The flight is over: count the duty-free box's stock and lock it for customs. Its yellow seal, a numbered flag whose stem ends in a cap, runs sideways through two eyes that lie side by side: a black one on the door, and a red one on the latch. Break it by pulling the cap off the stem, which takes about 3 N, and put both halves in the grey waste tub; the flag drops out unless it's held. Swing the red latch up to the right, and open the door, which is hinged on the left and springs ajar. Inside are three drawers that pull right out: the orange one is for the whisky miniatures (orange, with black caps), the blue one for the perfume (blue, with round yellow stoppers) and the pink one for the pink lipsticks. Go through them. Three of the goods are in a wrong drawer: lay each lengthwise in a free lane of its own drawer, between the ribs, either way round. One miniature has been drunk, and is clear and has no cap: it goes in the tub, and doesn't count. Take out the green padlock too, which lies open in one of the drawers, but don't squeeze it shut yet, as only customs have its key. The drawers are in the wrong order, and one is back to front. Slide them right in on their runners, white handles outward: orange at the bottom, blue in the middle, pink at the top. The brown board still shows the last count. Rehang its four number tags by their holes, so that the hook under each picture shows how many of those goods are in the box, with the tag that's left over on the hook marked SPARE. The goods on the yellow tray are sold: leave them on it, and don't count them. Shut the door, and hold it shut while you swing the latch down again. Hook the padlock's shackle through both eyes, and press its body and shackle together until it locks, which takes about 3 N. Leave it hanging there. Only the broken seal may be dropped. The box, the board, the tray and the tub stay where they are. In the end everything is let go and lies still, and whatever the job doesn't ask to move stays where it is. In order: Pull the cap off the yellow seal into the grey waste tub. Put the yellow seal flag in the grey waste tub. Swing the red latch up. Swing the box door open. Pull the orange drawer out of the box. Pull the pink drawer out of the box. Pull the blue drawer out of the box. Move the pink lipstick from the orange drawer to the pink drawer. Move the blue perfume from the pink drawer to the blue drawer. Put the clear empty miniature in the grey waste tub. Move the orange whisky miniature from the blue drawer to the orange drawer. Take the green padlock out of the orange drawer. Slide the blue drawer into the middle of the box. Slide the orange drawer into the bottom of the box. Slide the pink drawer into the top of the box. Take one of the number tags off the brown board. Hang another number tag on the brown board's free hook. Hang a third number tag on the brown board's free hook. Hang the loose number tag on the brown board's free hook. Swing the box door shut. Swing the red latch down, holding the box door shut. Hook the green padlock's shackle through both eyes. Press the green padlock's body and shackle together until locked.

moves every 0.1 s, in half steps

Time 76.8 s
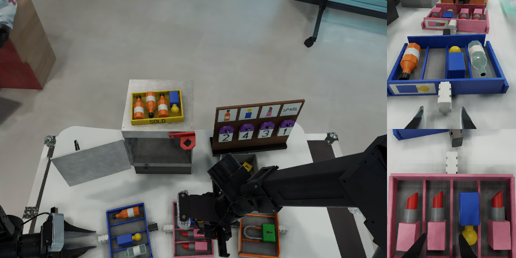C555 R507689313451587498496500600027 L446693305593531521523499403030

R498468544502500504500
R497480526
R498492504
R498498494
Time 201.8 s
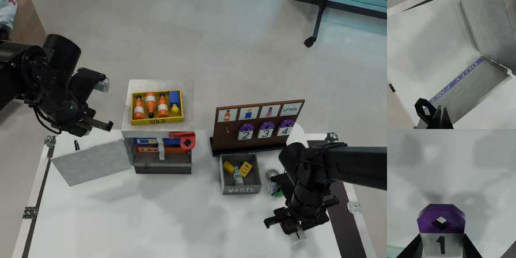C555 R562689309505599486596499528033 L446646348509597522593500464000

R463476556538506504490
R456478566544508504490
R454478568546508506490
R454474570546510506490
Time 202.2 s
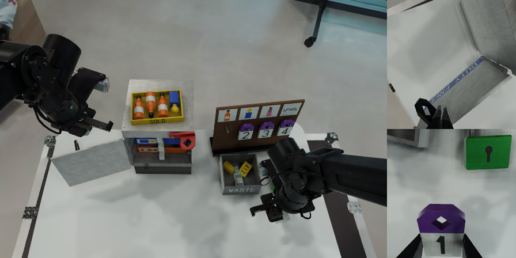C555 R553686320501599512597496524033 L446646348509597522593500464000

R452470570546510506490
R452466570546508508490
R452462570548508509490
R452458570547508511490
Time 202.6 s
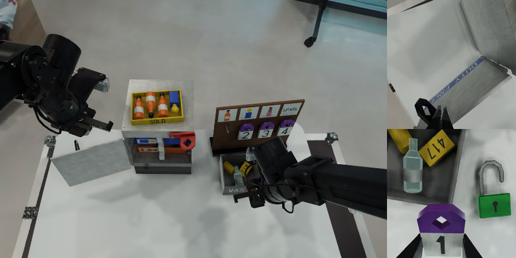C555 R544682331497592539598495520033 L446646348509597522593500464000

R450454571549508511490
R450450573549508511490
R448450573549508513490
R448452571547510513490
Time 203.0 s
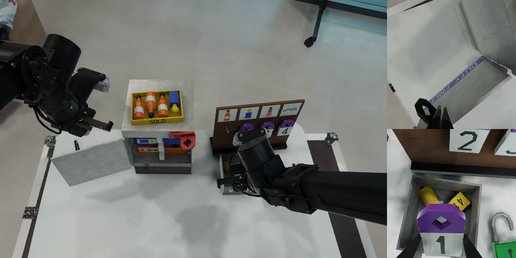C555 R535676342493579561599496516033 L446646348509597522593500464000

R450456565543508512490
R455456560539508512490
R465466546530506510490
R474476531520502507490
